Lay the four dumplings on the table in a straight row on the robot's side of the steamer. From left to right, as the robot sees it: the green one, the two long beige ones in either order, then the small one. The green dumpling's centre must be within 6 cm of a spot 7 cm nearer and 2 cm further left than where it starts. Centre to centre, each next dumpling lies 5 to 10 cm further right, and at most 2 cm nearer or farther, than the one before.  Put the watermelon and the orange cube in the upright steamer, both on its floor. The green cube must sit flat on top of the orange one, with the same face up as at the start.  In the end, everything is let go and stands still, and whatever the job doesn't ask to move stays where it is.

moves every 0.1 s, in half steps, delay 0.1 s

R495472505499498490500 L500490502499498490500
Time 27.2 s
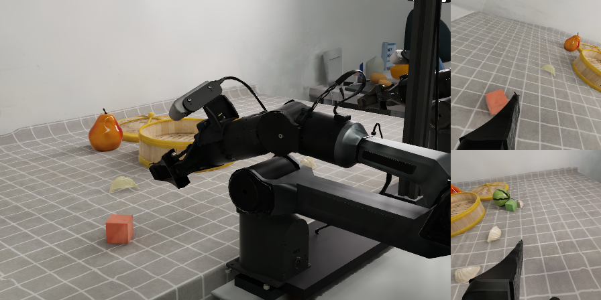C517 R587573583436537568575509566100 L482571472433537564560475576100

R490444513499494480500 L498478504501494478500
R486418516500492472500 L497468508502492470500
R476412527500490470500 L493466511502490468500
R471422535500490468500 L490470513502490468500
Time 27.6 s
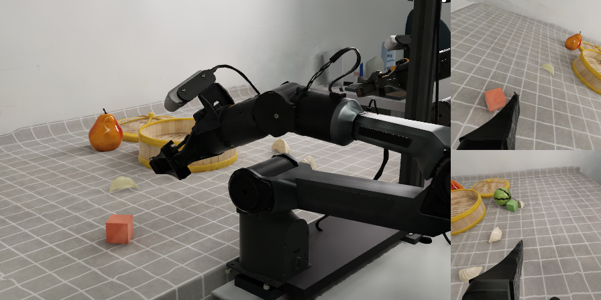C517 R585564584438545565573503568100 L481568473436544563555470578100

R467428540498490466500 L490472513500490466500
R476452531501492476500 L495480509501492476500
R469458534499490476500 L488478515500490472494
R461460539497490475500 L483476522500486466494
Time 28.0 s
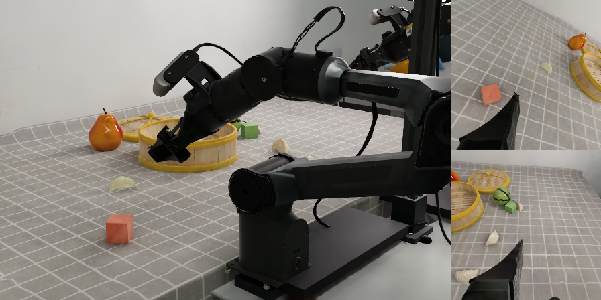C517 R580553589443554562569491571100 L480563475440554559546462581098

R465466534496492481500 L483478520500488470500
R461470535496492483500 L479478525500484468500
R457474539496490481500 L472482531497484463500
R444474541495486479500 L462482542493480457495
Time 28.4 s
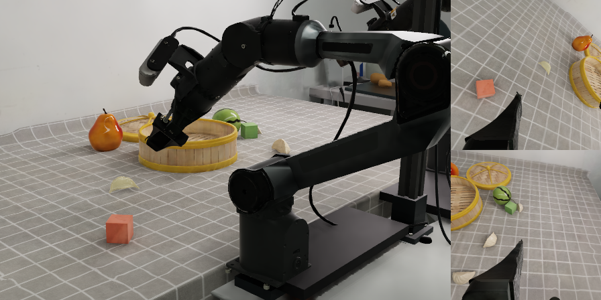C517 R574548595447562558565486575100 L477559479446564555532455584094

R436476540494486481500 L457486549489480456495
R433484538492484483500 L458496557487480458495
R429490535492484483500 L458504559485482460500
R427498533492482485500 L460514559482484465500
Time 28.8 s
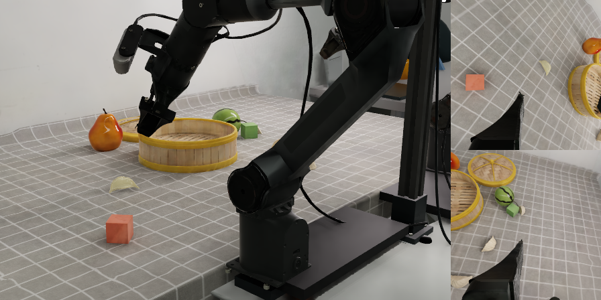C517 R564545601450569552557482580100 L469557487458578546511455588088

R425502531490482485500 L462518560482486467500
R428506529492484487500 L466528560479486471500
R426508529492484487500 L468530558479486473500
R428516527492484487500 L471538557479484477494
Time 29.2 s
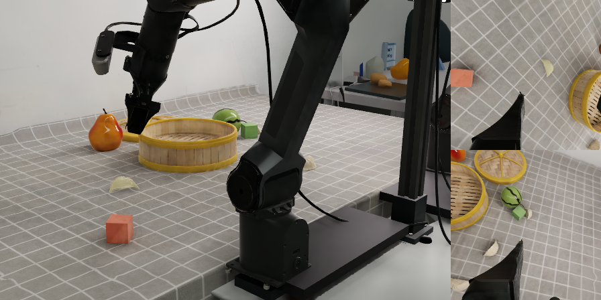C517 R552546607452576543548482586100 L463561497471589534496464593088

R428520525492482487500 L473542555478484479494
R428524523492482487500 L477546554480484481495
R429526521491482489500 L480548550480486483500
R429530519491484489500 L482552548480486485500
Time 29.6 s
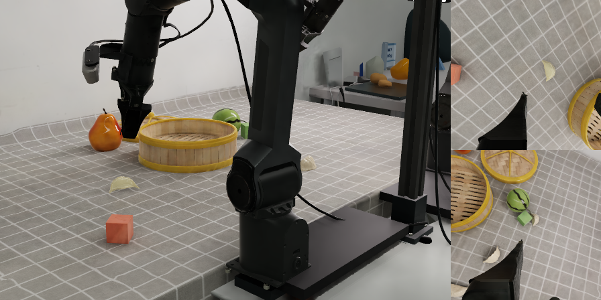C517 R541550611454582535539483591100 L458568507479595521484475596081

R431534517491484489500 L484554544479486487500
R431538515493484489500 L487552539479486489500
R434540514493484491500 L489550535481488490500
R436544510493484491500 L494544528483490492500
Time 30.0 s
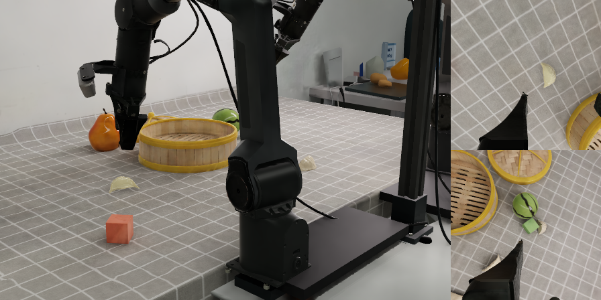C517 R528557615458587527529485595100 L454577516485598509474487596081

R436544508491482491500 L497540524485490494500
R439546506491484491500 L500534518487492494500
R443548505493484491500 L498530516488494496500
R449546504493486493500 L501524510490496497495
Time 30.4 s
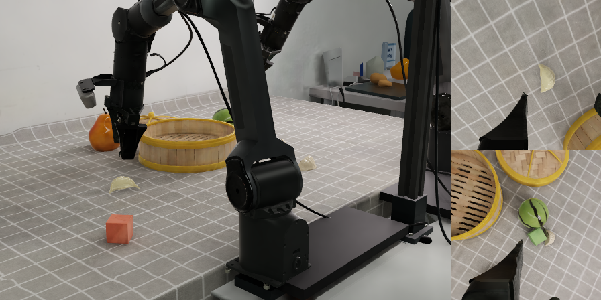C517 R520564616460589520521488597100 L453583520488599502470494595081

R455542502495486493500 L501520508490496497495
R470526500494490497500 L501512504492498499500
R476522499496492498500 L502506500
R478518497496492498500 L502502498
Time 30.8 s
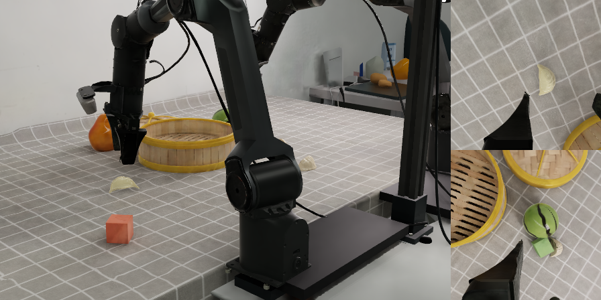C517 R513571616462591515514490598100 L453586521489599499468497595076

R478518499496494498500
R480516497496494498500 L502500496
R484514498498494498500 L502500496
R486514498498494500500
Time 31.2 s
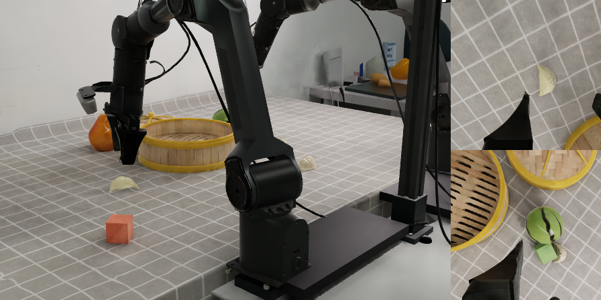C517 R510575616463592512511491599100 L453586521488599498468498595076

R488508498
R488508498498496500500
R486508500
R488508498
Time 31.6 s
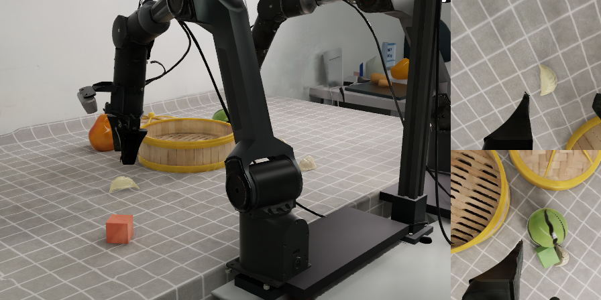C517 R509576616464592511510492599100 L453586521489599497468499595076

R492506499
R494502499
R494498499
R496498501
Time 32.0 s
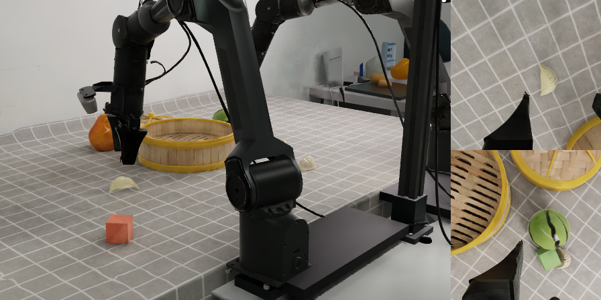C517 R508577616464593511509492599100 L453586521489599497468499595076

R496498501
R496498499
hold
hold
hold
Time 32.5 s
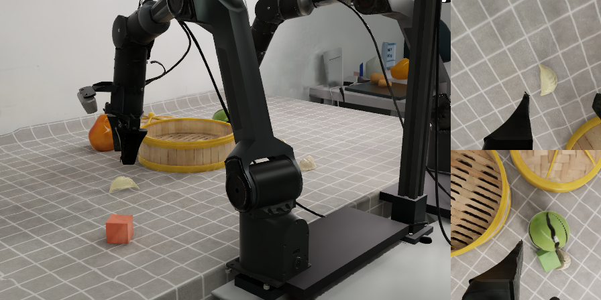C517 R508577616463592510509492599100 L453586521489599497468499595076

hold
R496520499496498498500 L498518500500496500495
R492540501492498497500 L498534500500490500495
R488554500488498496500 L496546499502488500492
R488560500488498498500 L494552497502486500494
R488552502490500499500 L492550497502488500492
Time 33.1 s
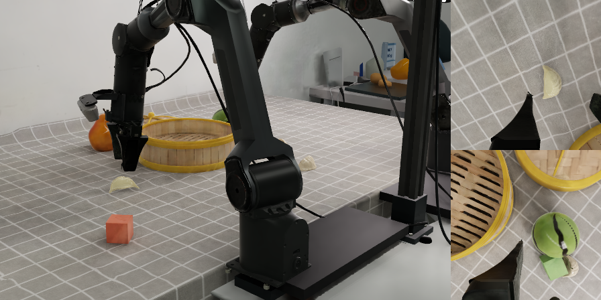C517 R506583615465593506507496600100 L453591521489599496464500593068

R487544506494500499500 L492546497502490500495
R485536510 L492540497502494500494
R484532512 L492536497
R484528512 L492530497
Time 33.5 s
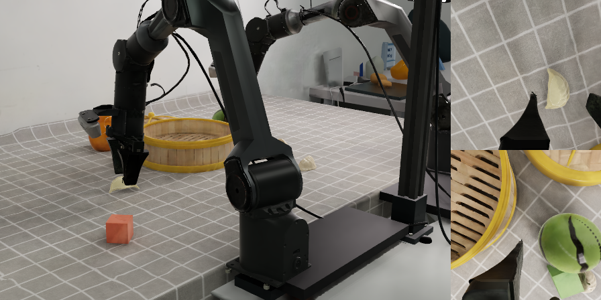C517 R504592615467594501506501600100 L453598521490599496460500591059

R485522510 L492528497
R485518508 L495524495
R487514508 L495522495
R489506507501500504460 L495516495500496500460
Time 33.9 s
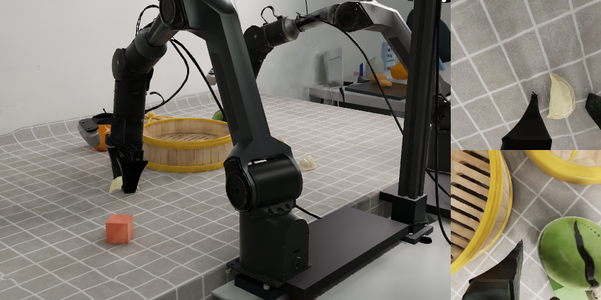C517 R503596615467594501507501600100 L453601521490599496460500591059

R493500505501500504460 L495510495500496500460
R493496505501500504460 L496506498500498500460
R495494505501500504460 L496506499502498500474
R495492505504502502460 L496504499502498500477
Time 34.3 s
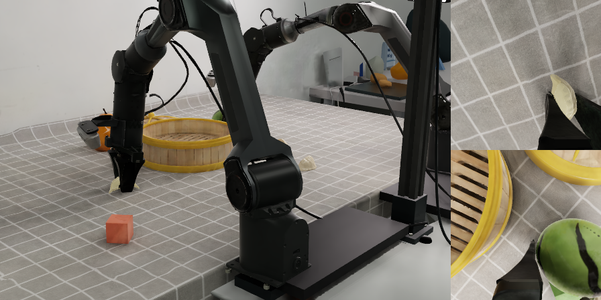C517 R502597615466594500506502600071 L453602520490599495459500591024

R495490505504502502460 L496502499502498500477
R497468506503502504490 L496484499502500500477
R499446508505502507490 L498466500
R499416504505508509490 L499446496502508500490
R498392498507514511490 L501426494502516500490
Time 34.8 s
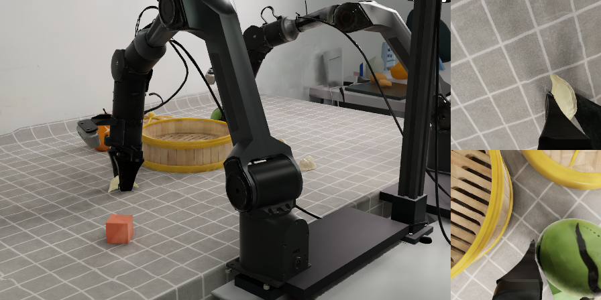C517 R502594615465593501506501600071 L452601520489599495459500591024

R492384483507518511490 L505418489502526498490
R484386470507518511490 L510418485500530498490
R487422474503512504490 L508442487500522498490
R496458485502506502490 L505466493502512498490
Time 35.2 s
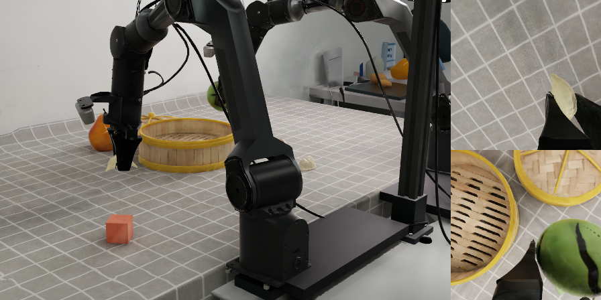C517 R498576612458590507515499599071 L453589519489599497473500596023

R504484497 L502482496
R509492505 L502488498
R511492505 L502488500
R509494505 L502490500
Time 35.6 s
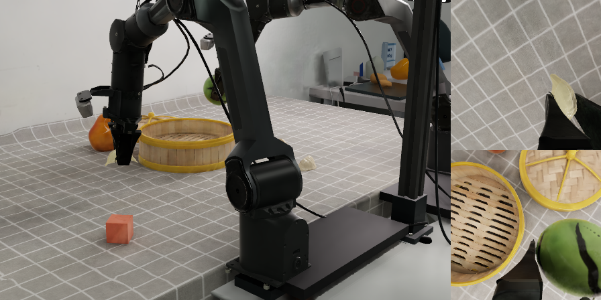C517 R498574611458590507515499599071 L453588519489599497474500597023

R509494505 L502492498
R507498505 L502494498
R508502503
R504502501
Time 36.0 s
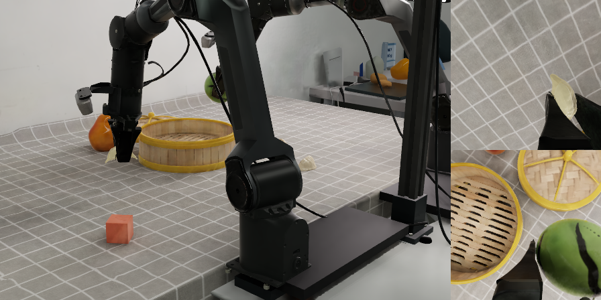C517 R498573611458590508516498599071 L453586519489599498474499597023

hold
hold
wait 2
R488486482500502502490 L507506489498516500490
R478474467 L513508479498532500490
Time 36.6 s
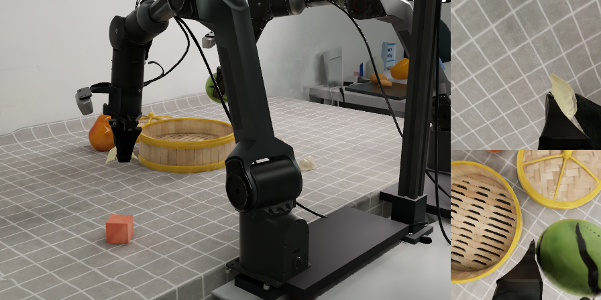C517 R499574611458591508516499599071 L453586518489599498475499597023

R466468451501502504490 L515510474500544500490
R455464440503502506490 L513510477502550500490
R452472435503502508490 L510510481504550501490
R452480437501502506490 L510510483504552501490
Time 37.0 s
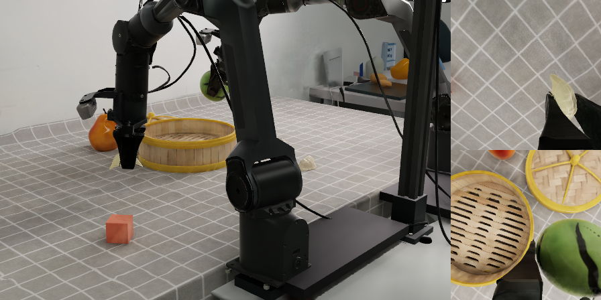C517 R495571604458590509518499598071 L457588512491600498498502600023

R449488439499504506490 L510510485504550502490
R447494441499504506490 L508510485506550503490
R451512439498504502490 L508510485505550505490
R453522440498504498490 L508512485505552505490
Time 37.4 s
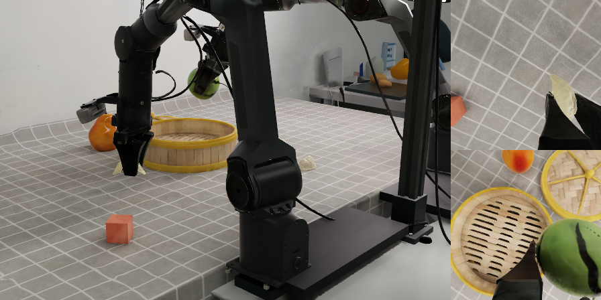C517 R488568594456589510520499598071 L459590508492600501525501597023

R453528440497506496490 L510514485503552504490
R455532442497506496490 L508514487503552504490
R460536447497506494490 L508518487505550505490
R464542451497506494490 L508520487505550505490
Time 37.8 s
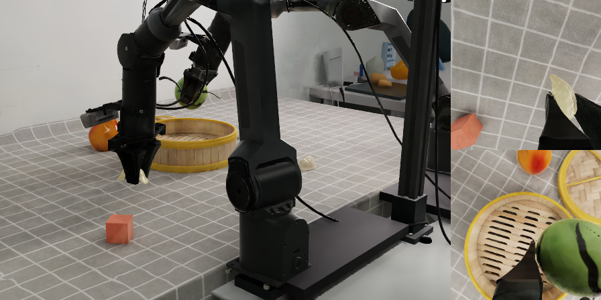C517 R481572585458590510523500597071 L462592504493600504552501585023

R471546462497506492490 L507526489505544505490
R476546471497506492490 L505528493505536505490
R484534482499504496490 L500520498505522505490
R489530489501502496490 L498518504503512504490
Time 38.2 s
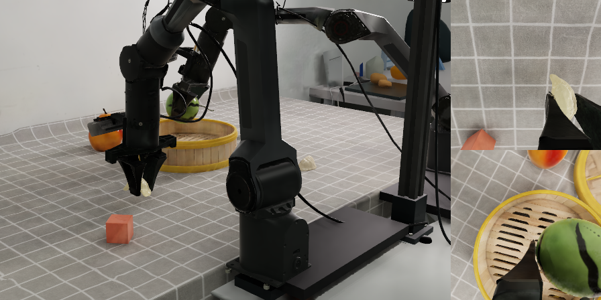C517 R477579579463592509527501596071 L464597501494600507571500571023

R491528493 L495516507503504504490
R491528493500500498490 L495516507
R491528493 L495518505
R491528495500500498490 L495520505
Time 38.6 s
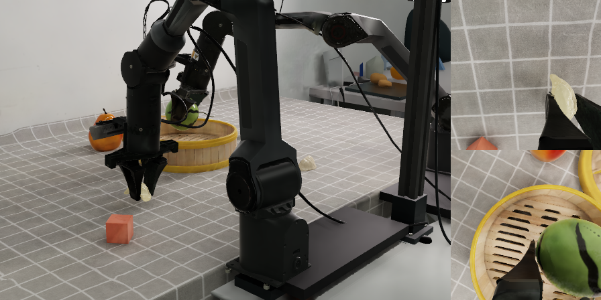C517 R477582578465593510528501596071 L464598501493599508573500569023

R489528495 L495522505
R489528495 L495518505
R489524495 L496512503
R489516495500498502490 L498508504
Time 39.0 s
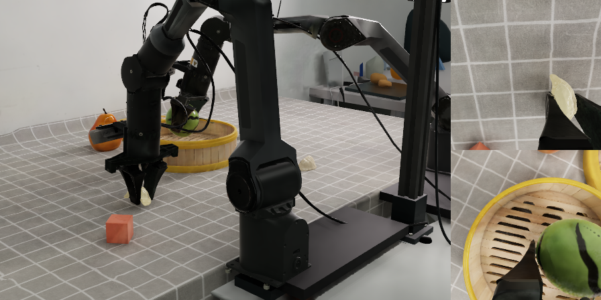C517 R477586578467594510529500596071 L464600501493599508573500569023

R491514495 L498508504
R491510495 L498508504
R491508495 L495508505
R491506495 L498506504
